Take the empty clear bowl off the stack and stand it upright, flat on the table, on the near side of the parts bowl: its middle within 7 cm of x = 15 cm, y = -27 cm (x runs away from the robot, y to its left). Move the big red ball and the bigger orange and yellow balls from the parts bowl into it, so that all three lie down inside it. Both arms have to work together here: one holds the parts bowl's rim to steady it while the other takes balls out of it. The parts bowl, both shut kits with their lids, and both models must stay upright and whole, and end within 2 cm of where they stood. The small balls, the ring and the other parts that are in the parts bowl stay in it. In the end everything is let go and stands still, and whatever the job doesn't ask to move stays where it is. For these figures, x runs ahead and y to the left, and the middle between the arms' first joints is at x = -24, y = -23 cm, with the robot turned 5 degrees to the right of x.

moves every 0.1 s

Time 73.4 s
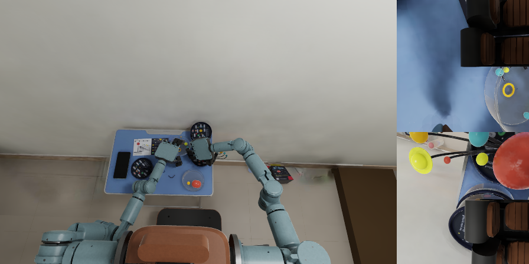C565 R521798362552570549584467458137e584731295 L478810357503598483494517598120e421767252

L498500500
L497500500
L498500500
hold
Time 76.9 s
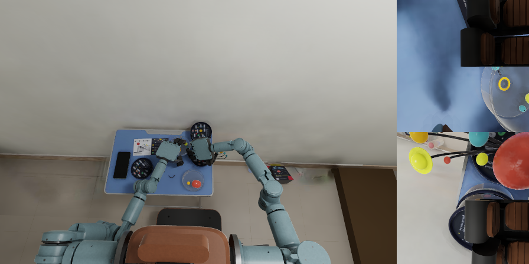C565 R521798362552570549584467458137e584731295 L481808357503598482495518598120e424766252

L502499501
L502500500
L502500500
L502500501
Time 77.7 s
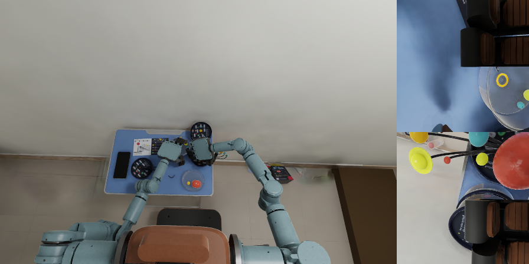C565 R521798362552570549584467458137e584731295 L482809357503598482495518598120e425765253

L502500501
L502500501
L502500500
L502500500
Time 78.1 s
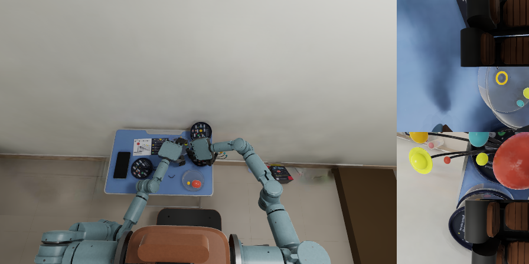C565 R521798362552570549584467458137e584731295 L483809357503598482495518598120e426765253

L502500501
L502499501
L501500500
L501502500
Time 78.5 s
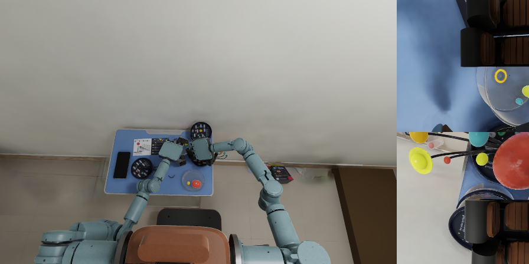C565 R521798362552570549584467458137e584731295 L484809358504598482494518598120e426764254

L500502500
L500502500
L500502501
L500502501
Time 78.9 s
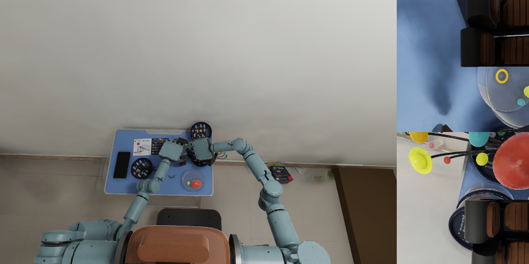C565 R521798362552570549584467458137e584731295 L484810358503598482494518598120e426764254

L500502500
L500502500
L500502500
L500502500
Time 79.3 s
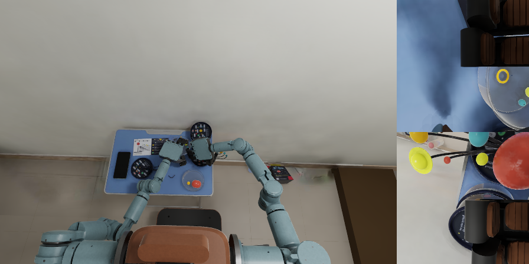C565 R521798362552570549584467458137e584731295 L484810358504598483494518598120e425764255

L500500500
L500500500
hold
hold
L497500499
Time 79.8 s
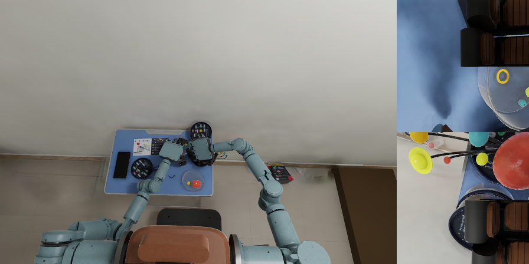C565 R521798362552570549584467458137e584731295 L484811358504598483494517598121e425765255

L495500499
L495501499
L495501499
L495500499
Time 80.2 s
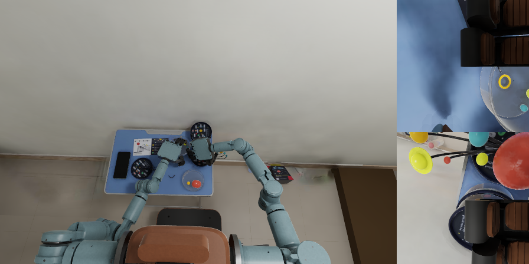C565 R521798362552570549584467458137e584731295 L482811358504598483494517598121e424765254

L496500499
L497501499
L497501499
L497500499
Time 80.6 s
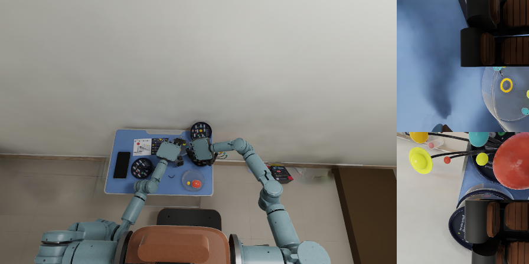C565 R521798362552570549584467458137e584731295 L480811357504598483494517598121e423766254

L497500499
L498501499
L498501499
L498501499
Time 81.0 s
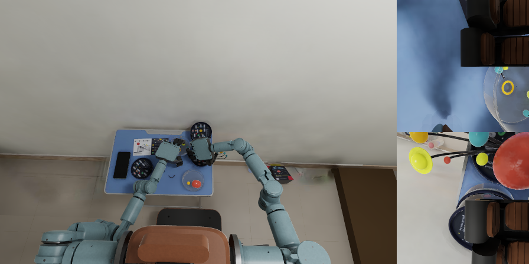C565 R521798362552570549584467458137e584731295 L479811357504598483494517598121e422766253

L498501500
L497500500
L497500499
L498501499
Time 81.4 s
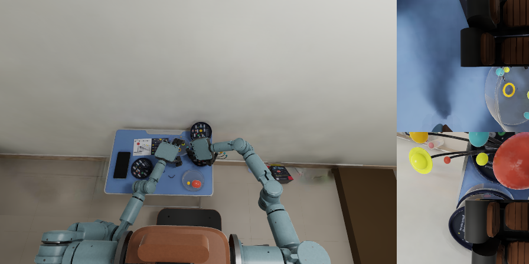C565 R521798362552570549584467458137e584731295 L478811357504598483494517598121e421767253

L498501499
L497501499
L498501499
L499501500
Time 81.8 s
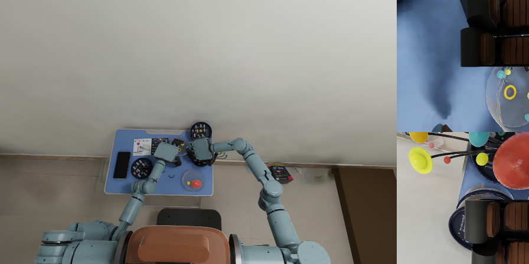C565 R521798362552570549584467458137e584731295 L477811357504598483494517598121e420767252

hold
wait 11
L501497501
L501494502
L503496507500500501500
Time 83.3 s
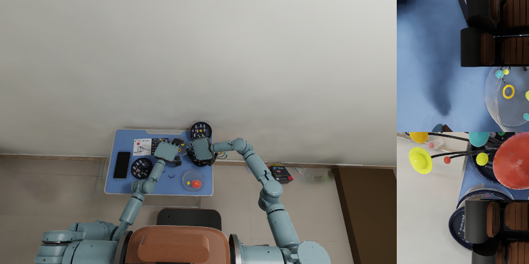C565 R521798362552570549584467458137e584731295 L478810357503598482494518598121e421767253

L505500511500501502500
L505501511500501502500
L502504506
L501507500
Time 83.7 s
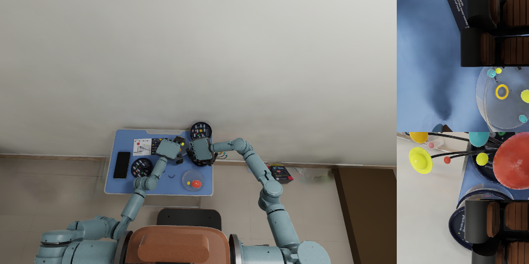C565 R521798362552570549584467458137e584731295 L479812360500598482495518598121e422765257

L499504496499500501500
L498499494
L498498493498500501500
L498499494
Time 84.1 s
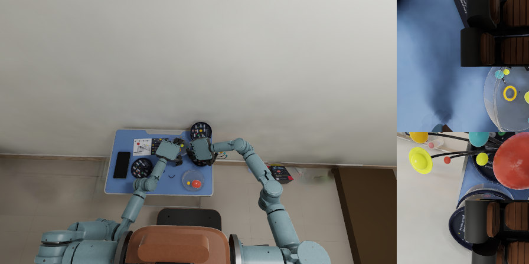C565 R521798362552570549584467458137e584731295 L478812358498598481495519598121e423765254

L499498495
L499499495499500501500
L499499495
L499498496
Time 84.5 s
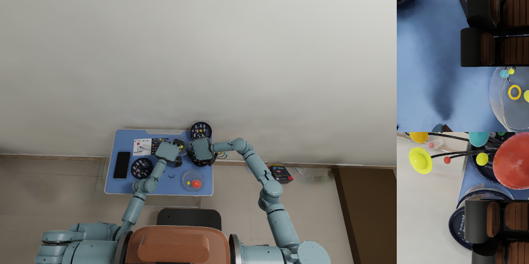C565 R521798362552569549584467458137e584731295 L478811356497598480494520598121e425766252

L499499496499500500500
L499500497
L499499498
L499499498499501501500
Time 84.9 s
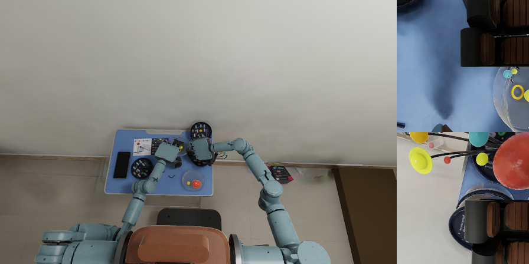C565 R521798362552569549584467458137e584731295 L477811355497598478495521598121e425766250

L499499498
L500499498
L500500497
L499499497
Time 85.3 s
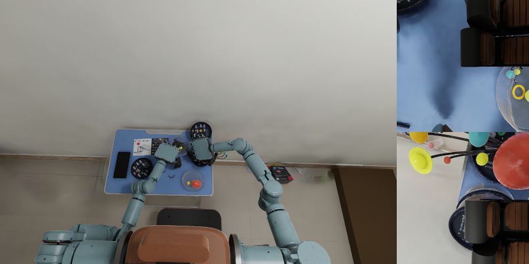C565 R521798362552569549584467458137e584731295 L476811354496597478495522597121e426766249

L499499498
L500500498
L500500498499500501500
L499499498
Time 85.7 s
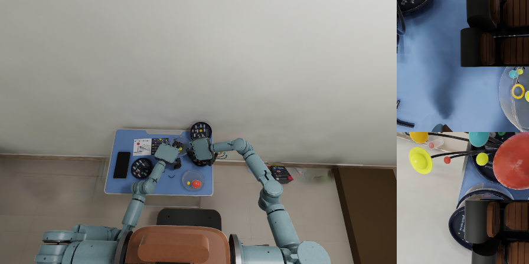C565 R521798362552569549584467458137e584731295 L476811353495597477495523597121e426766248

L499498498
L500500498
L500500498
hold
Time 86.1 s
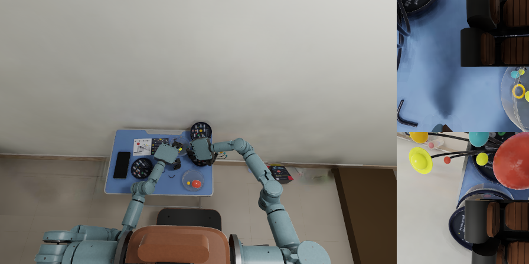C565 R521798362552569549584467458137e584731295 L476811352495597477495523597121e427766248

hold
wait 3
L501490503
L502480505
L503483510500505501476
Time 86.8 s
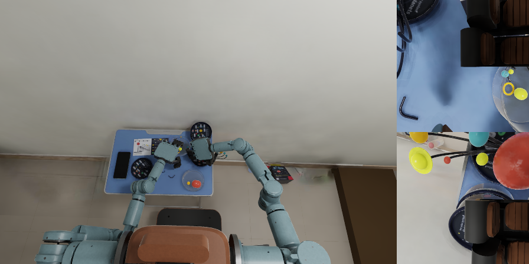C565 R521798362552569549584467458137e584731295 L477806354494597477497523597110e428765249

L504488514501511502477
L502489517503513502476
L501489518503513502479
L500491517503512503474
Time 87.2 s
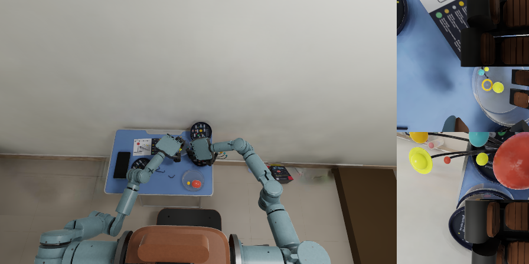C565 R521798362552569549584467458137e584731295 L479801360488598481515520597062e415764264

L501490516503512503479
L501490516502513503475
L501490517502513503479
L500493511502507502500
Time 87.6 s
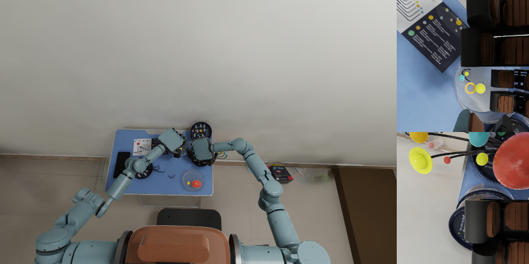C565 R521798362552569549584467458137e584731295 L480797366482598487532518593024e403757280

L498497504
hold
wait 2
L500500501e501500500
L501500503e505501499
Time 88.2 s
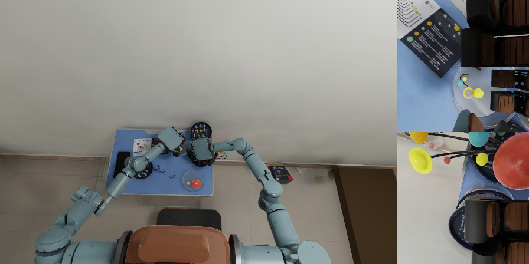C565 R521798362552569549584467458137e584731295 L480797367481598489532517593025e402756281

L502500504500499499500e510502497
L502499506501498499500e514503496
L502500507e517502495
L502503507500499500500e520501495
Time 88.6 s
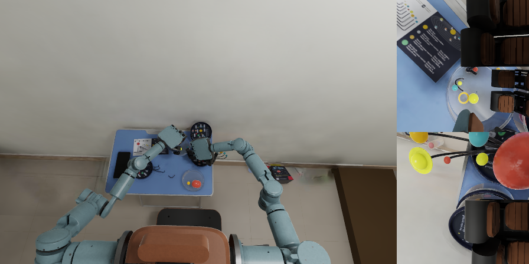C565 R521798362552569549584467458137e584731295 L480797370481598490530515594025e408757279

L502505506500498500500e522501494
L501506505499498499500e522501493
L502508503499498499500e522500493
L501510502499498499500e521499493
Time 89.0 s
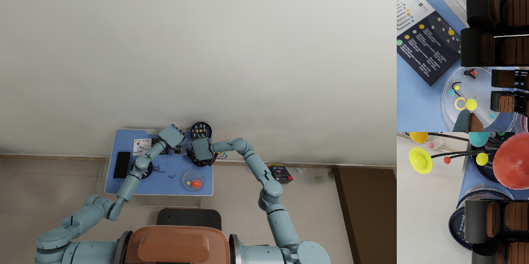C565 R521798362552569549584467458137e584731295 L480800372481598490528515595025e417757276

L501512500498498499500e519499494
L502512498498498498500e517498494
L501510498e514499495
L501508497498499499500e510499496
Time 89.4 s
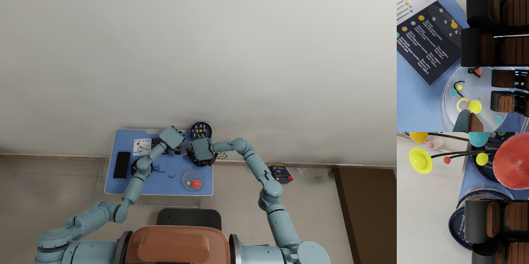C565 R521798362552569549584467458137e584731295 L480805372482598488526517595025e424757274

L501505498e506499498
L501502499e502500499
hold
hold
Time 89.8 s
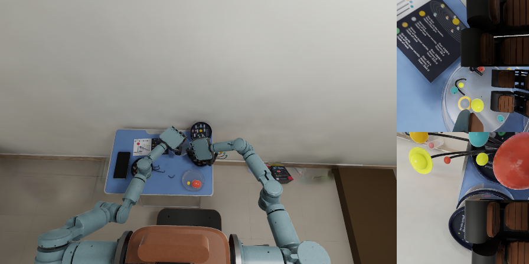C565 R521798362552569549584467458137e584731295 L480806371482597487526518595025e425756273

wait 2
L500501500e501500500
L500504501e502498502
L500508502500501500500e502495505
L501511502499502500500e503493508
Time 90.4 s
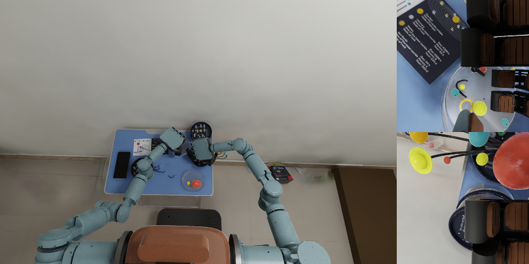C565 R521798362552569549584467458137e584731295 L480809372481597487527518595025e426755274

L501511502e504492509
L501511503500501500500e504492508
L502511502e504491509
L502510500e504493507
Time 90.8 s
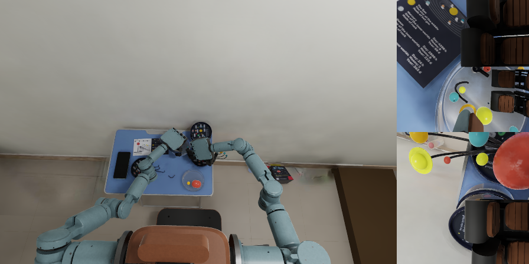C565 R521798362552569549584467458137e584731295 L480814373481597487528518594025e427752278

L501507500e503494505
L501504500e502496504
Le501498502
hold
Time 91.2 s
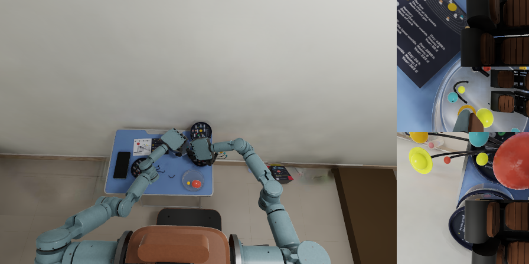C565 R521798362552569549584467458137e584731295 L481815373481597487528518594025e428750279

hold
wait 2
L501500500
L502500500
L501500499500501499489
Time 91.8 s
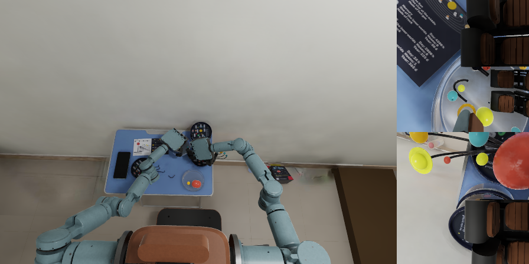C565 R521798362552569549584467458137e584731295 L481815373482597487529518594023e428750279

L500500500500501500489
hold
hold
hold
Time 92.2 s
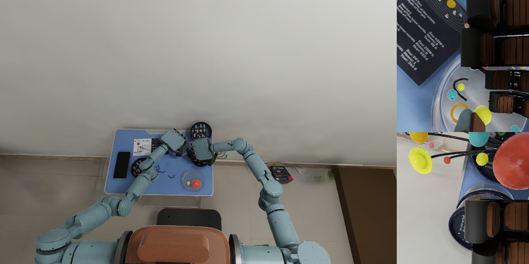C565 R521798362552570549584467458137e584731295 L481815373482597487529518594017e428750279

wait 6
L500498500
L500495499
L500494499
L499493500
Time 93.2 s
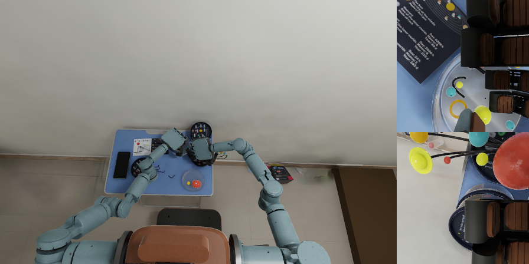C565 R521798362552569549584467458137e584731295 L482812372482597486529518594017e427751278

L499496501
hold
hold
hold
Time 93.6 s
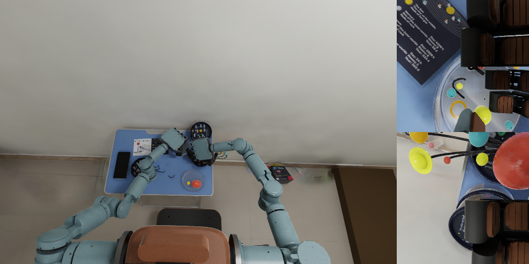C565 R521798362552569549584467458137e584731295 L481812373481597487530518594017e425753278

hold
L500488500
L500476499
L493478492503501503500
L494487484504502504500
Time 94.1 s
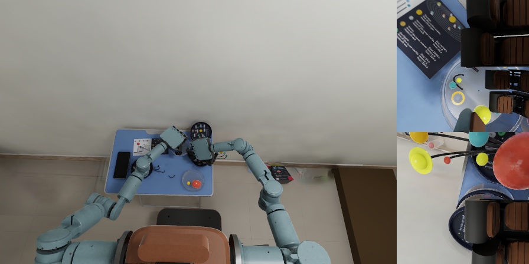C565 R521798362552569549584467458137e584731295 L481803370483598486529518594017e416757276

L491486477504501504500
L494489481503501503500
L491487476504502504500e500517471
L493478465503502503500
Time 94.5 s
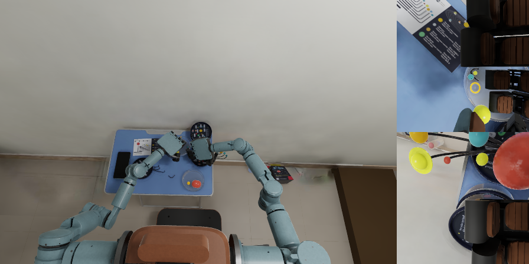C565 R521798362552569549584467458137e584731295 L478797359478597491531515594017e411764266

L498474462504502503500
L503476460504502504500
L511474464505502504500
L518475465504503503500
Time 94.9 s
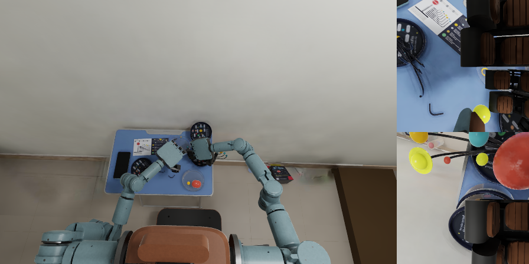C565 R521798362552569549584467458137e584731295 L480786343472596498533511594017e417768251

L521475465504503503500
L521475466504502503500
L522475465503502503500e528491469
L522475465503503503500
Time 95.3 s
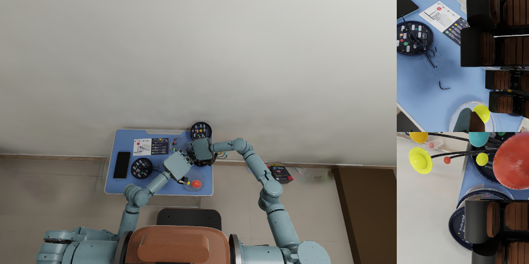C565 R521798362552569549584467458137e584731295 L489775327467594505536508593017e427766239

L513485481
L503497496
hold
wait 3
L503504500e497501500
